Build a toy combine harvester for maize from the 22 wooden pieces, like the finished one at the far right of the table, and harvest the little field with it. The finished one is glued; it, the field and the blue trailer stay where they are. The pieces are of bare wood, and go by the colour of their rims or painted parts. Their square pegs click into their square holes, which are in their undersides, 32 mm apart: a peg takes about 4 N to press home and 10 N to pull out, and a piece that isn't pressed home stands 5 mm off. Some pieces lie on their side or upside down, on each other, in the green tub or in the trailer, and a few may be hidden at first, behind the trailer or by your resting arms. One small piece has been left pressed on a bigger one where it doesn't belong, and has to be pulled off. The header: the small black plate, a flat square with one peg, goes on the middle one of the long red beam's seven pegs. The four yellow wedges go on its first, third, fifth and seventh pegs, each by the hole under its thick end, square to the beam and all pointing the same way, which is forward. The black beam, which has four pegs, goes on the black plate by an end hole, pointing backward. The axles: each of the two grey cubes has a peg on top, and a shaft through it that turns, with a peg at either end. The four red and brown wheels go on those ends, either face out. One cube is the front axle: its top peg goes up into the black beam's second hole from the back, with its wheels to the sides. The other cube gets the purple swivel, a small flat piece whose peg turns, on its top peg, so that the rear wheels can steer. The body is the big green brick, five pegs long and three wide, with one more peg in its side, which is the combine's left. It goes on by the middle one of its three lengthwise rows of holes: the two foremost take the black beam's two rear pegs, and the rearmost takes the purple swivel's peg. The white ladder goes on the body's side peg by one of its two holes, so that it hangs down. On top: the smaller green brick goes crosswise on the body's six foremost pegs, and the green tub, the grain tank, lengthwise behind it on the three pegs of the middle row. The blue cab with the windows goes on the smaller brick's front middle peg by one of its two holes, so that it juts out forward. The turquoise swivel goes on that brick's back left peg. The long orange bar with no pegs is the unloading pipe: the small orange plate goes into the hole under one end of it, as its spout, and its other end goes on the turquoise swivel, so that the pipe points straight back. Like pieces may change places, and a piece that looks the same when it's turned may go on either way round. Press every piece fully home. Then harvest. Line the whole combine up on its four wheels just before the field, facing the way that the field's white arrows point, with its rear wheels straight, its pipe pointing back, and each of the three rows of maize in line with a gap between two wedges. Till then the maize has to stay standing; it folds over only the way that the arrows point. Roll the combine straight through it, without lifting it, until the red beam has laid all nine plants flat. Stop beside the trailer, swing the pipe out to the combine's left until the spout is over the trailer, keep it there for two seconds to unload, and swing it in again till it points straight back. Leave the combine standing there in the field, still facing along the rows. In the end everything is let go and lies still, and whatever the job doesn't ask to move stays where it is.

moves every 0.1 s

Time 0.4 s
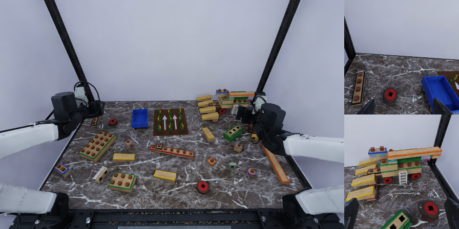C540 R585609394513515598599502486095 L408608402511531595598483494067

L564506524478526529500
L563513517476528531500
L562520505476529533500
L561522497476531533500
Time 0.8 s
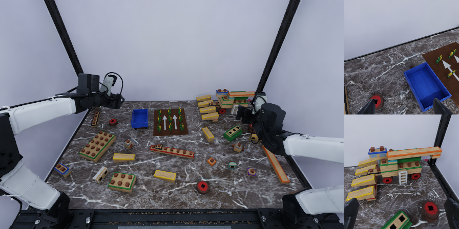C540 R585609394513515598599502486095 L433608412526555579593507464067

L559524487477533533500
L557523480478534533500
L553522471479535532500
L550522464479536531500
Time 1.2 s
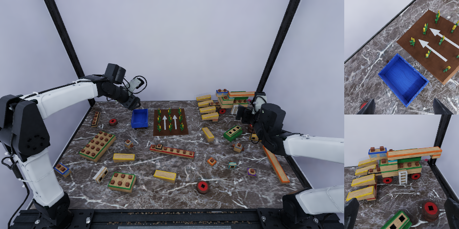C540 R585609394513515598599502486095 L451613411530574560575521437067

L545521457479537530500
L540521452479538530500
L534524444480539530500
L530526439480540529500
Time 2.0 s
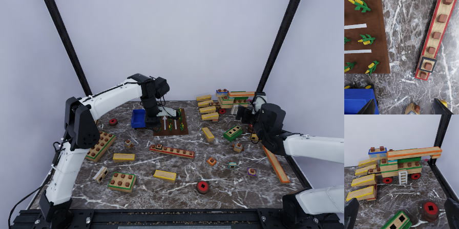C540 R585609394513515598599502486095 L479632383510599510496511401067

L503541463488524515500
L498535476492516510500
L494522486495509506500
L495511494497505503500
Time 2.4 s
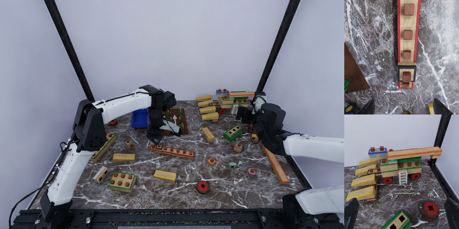C540 R585609394513515598599502486095 L479643376501600501480501402067

L499502498499503501500
L499500498
L498500497
L498500497
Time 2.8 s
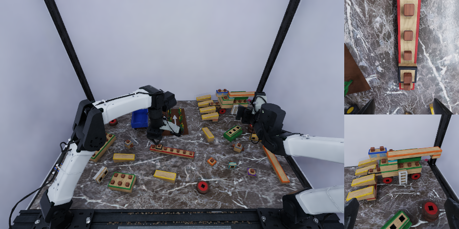C540 R585609394513515598599502486095 L480643376501600502479502402067

L498500497
L499500497
L499500498
L499500498
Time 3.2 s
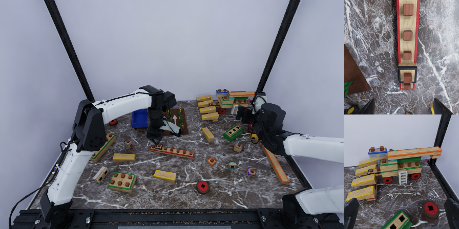C540 R585609394513515598599502486095 L480643376501600502478502402067

L499500498
hold
hold
hold
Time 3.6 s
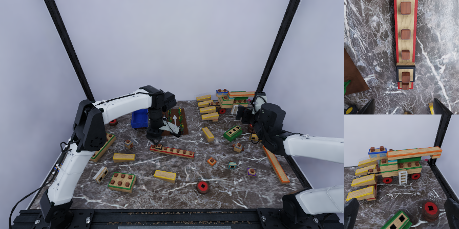C540 R585609394513515598599502486095 L479643376500600501478501402067

hold
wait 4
L501506498
L501511496
L501520496500501500500
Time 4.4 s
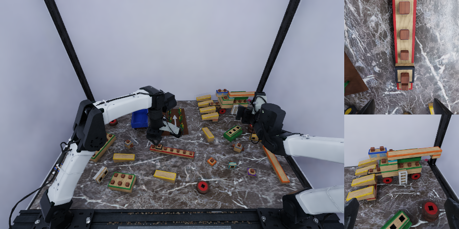C540 R585609394513515598599502486095 L479645375499600500478500403067

L501526495
L503527499
L504526501502500498500
L504523503502500497500
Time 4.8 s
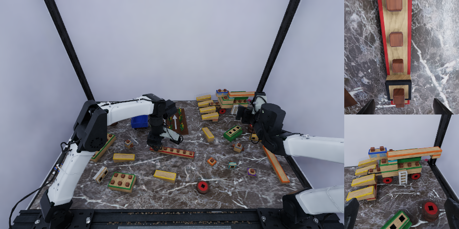C540 R585609394513515598599502486095 L479652374498600498477498403067

L504520504502500497500
L503514503
L503510502
L501508501
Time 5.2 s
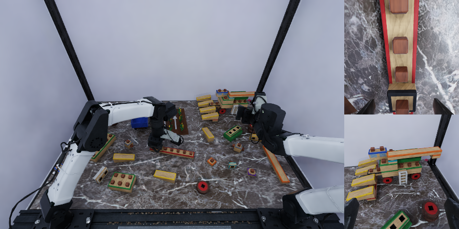C540 R585609394513515598599502486095 L479655375500600500477500403067

L500507500
L499507499
L498507498
L499506498
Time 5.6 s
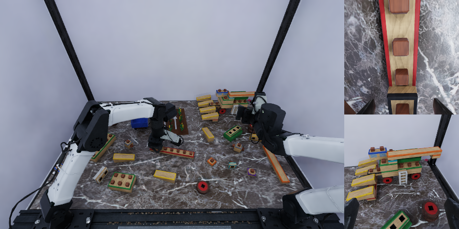C540 R585609394513515598599502486095 L479657374499600500477500403067

L500503499
hold
hold
hold
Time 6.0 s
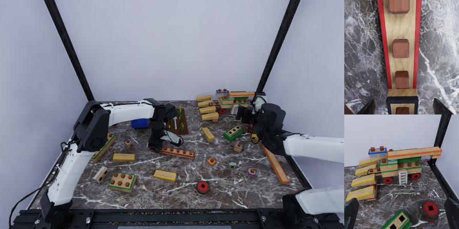C540 R585609394513515598599502486095 L479657375500600500477500403067

hold
hold
R500500500500500500481 L499499500500500500460
R500500500500500500481 L499499500500500500460
R500500500500500500488 L499499500500500500460
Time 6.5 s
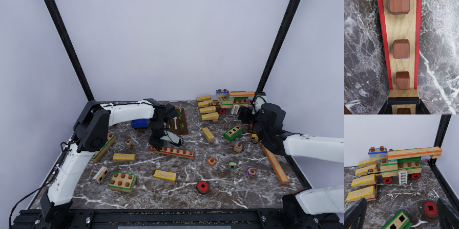C540 R585609394513515598599502486077 L480658374500600500477500403030

L500498500500500500470
L500498500500500500471
L500498501500500500471
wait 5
L501482501
